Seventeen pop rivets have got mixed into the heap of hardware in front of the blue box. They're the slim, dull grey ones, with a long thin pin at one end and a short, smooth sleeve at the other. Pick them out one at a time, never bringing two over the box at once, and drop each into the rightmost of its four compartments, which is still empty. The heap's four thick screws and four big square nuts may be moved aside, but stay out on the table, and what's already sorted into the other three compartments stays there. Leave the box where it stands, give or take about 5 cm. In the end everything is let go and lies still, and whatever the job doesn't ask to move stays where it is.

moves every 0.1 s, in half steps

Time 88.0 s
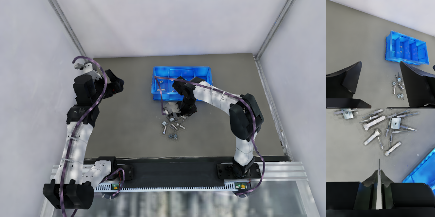C561 R523717358481598492470502595005 L436662374513537592592461502084

R548450555499566514496
R548446557500572516496
R546444558502576516496
R542444560504576518496
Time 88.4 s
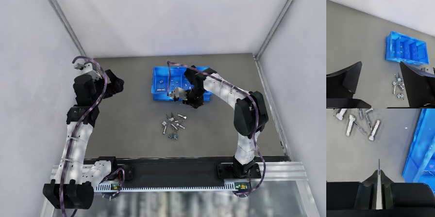C561 R531713369476597499505502600005 L436662374513537592592461502084

R539448564504578518496
R537452571506578518496
R532458579508580519496
R529470586510580517496
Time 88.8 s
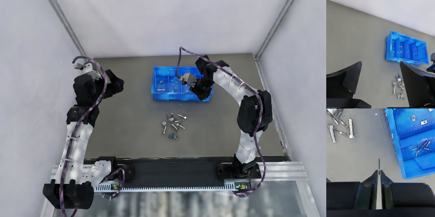C561 R538708377472596510537501593005 L436662374513537592592461502084

R525484588510580517496
R524492594512580515496
R524496598513580511496
R527492604517582508496
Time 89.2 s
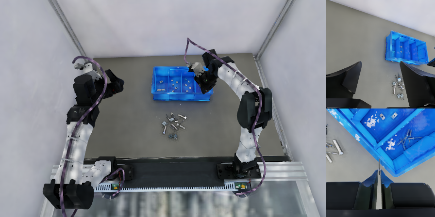C561 R543708388472594522568503573005 L436662374513537592592461502084

R525498608519584508496
R525506606521586506496
R520534594519570504496
R515558583519552504496
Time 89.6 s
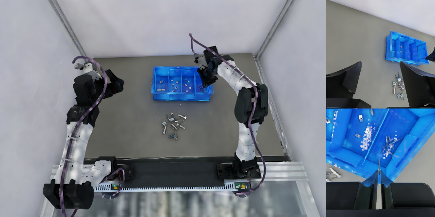C561 R546712402482592535591502542005 L436662374513537592592461502084

R510558561516534502496
R508550543514522501496
R507530527510514499496
R504512524510508499496
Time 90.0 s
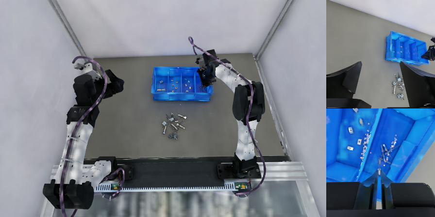C561 R547719406484591539594502534005 L436662374513537592592461502084

R506504519510506499496
R506502516508506497496
R507504513506506497496
R507504509506506497496
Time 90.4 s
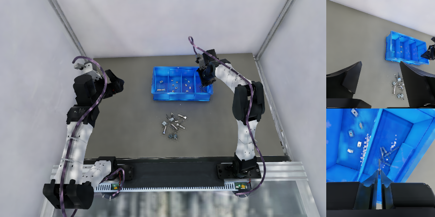C561 R547719408484590541594502533005 L436662374513537592592461502084

R507504509506504497496
R507504505
R504500504
R502496504
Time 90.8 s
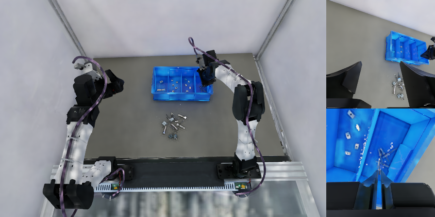C561 R547720408486589543595500531005 L436662374513537592592461502084

hold
R500496498
R500496498
R500496498
R500496498
R500496498
R500496498
R500496498
R500496498
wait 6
R500498498498500500514
R500498498498500500514
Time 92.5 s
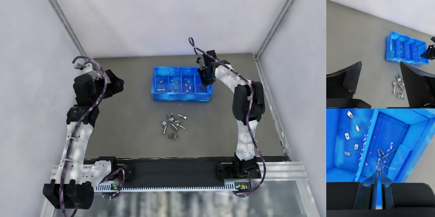C561 R548720408486589543595500531011 L436662374513537592592461502084

R500498498500500500513
R498496502
R498496502
R498496502
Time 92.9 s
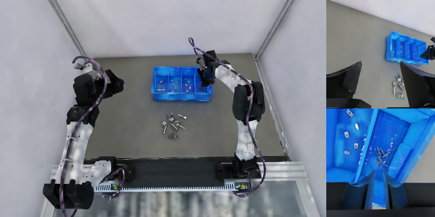C561 R548720408486590542595500531018 L436662374513537592592461502084

R498496502
R498478502
R498462502
R489426487498516500500
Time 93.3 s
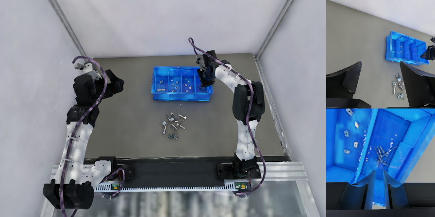C561 R548720407487590541595500531018 L436662374513537592592461502084

R477390476496532500500
R458398442492552499500
R438424408486566497500
R427472375478576498500
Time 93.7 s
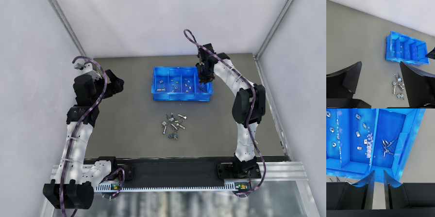C561 R544706404493590542599501514018 L436662374513537592592461502084

R430506366474582499500
R440530369472588499500
R451542370472592499500
R451550374474594499500
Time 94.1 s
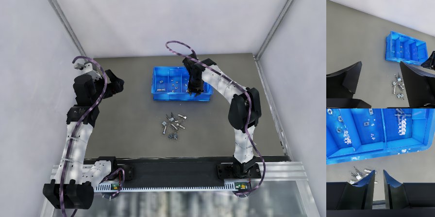C561 R530708385504595530598502480018 L436662374513537592592461502084

R449554377478594500500
R450560381480592502500
R450566384482590504500
R460560408488574503500
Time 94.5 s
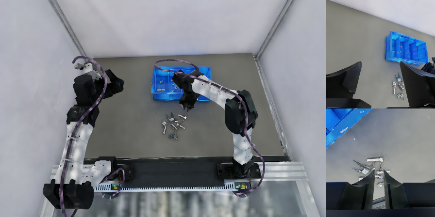C561 R521718366513598514580498440018 L436662374513537592592461502084

R465552429492556505500
R476530460498536504500
R484514482500522504500
R491502493502512502500
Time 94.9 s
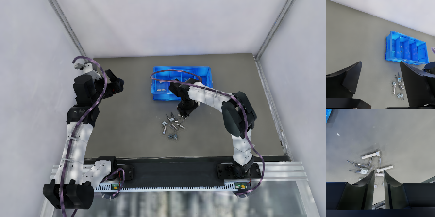C561 R518723360514599510567499426018 L436662374513537592592461502084

R495500492
R499502488
R499504488
R501504488
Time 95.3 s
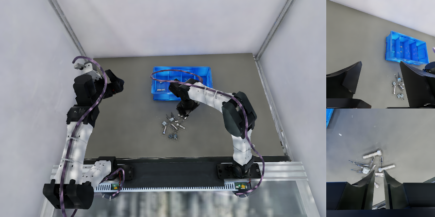C561 R517723360513599511566500424018 L436662374513537592592461502084

R501502490
R503502492
R506502495
R506502495
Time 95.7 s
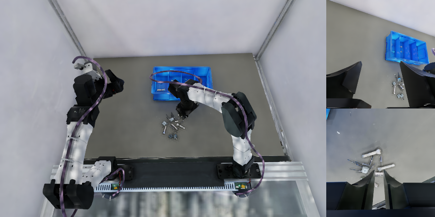C561 R517723359513599511566499425018 L436662374513537592592461502084

R506500497
R504498500
hold
hold
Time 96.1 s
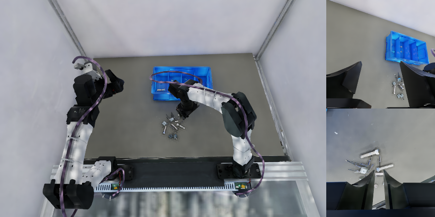C561 R517723358514599510566498425018 L436662374513537592592461502084

hold
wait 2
R500514504
R500530504502496500500
R500548504
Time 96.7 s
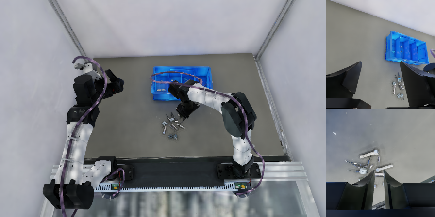C561 R518724358514598509566498425018 L436662374513537592592461502084

R500564504
R497558508
R495552511
R495544513
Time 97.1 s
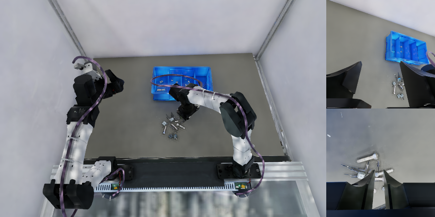C561 R518728358513599511566500425018 L436662374513537592592461502084

R499544508
R501544506
R502544502498496496500
R504542502496496496500
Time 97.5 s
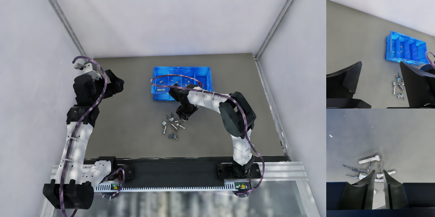C561 R517730359512599512566501425018 L436662374513537592592461502084

R506542501495498494500
R504538502495498494500
R504538502495498494500
R504534502
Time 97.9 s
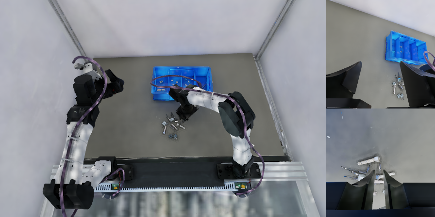C561 R517731358513599512567500426018 L436662374513537592592461502084

R504532502
R504528502
R504518502
R504508502
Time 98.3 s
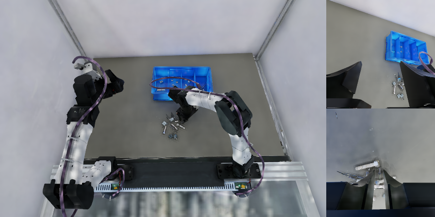C561 R517735358514598510568498426018 L436662374513537592592461502084

R502502502
hold
hold
R504500502502502500482
R504502502502502500482
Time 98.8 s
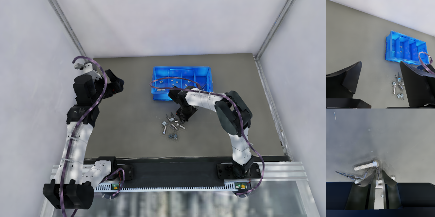C561 R518735358515598509568497427008 L436662374513537592592461502084

R502502504502502500489
R499502506502502502495
R499500506502502502495
R499502506502502502495
R499500506
R498500504
R496500504
R496502504
R498502504
R499502506
R499500506
R498500504
R496490504
R496480504
R498452504504502500495
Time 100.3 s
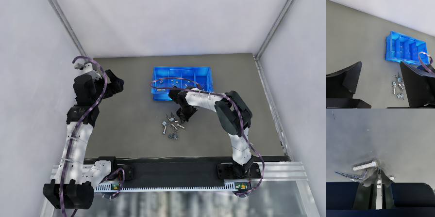C561 R518735358515598509568496427005 L436662374513537592592461502084

R497426506506502499495
R497404508508502499495
R495388507508502501495
R498398500508502501495
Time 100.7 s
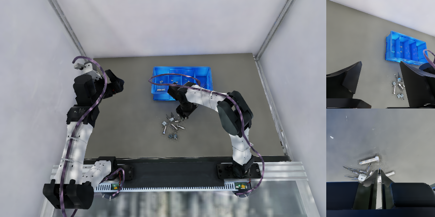C561 R518729359517598511568496427005 L436662374513537592592461502084

R499412494506502501495
R499436492
R497452490
R493458493
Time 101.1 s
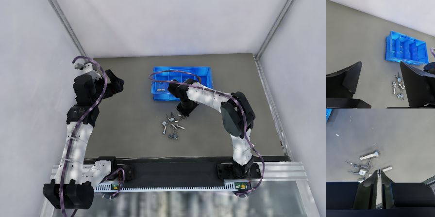C561 R519723359518598511568496427005 L436662374513537592592461502084

R491460495
R490460497504502504495
R490460499504502504495
R492464501505502506495
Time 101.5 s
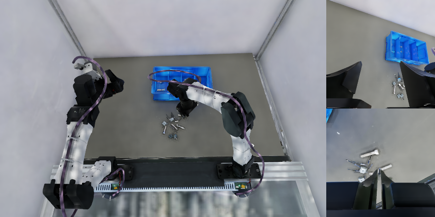C561 R518721359518598511568496427005 L436662374513537592592461502084

R496474498504502504495
R502488498
hold
R500506500
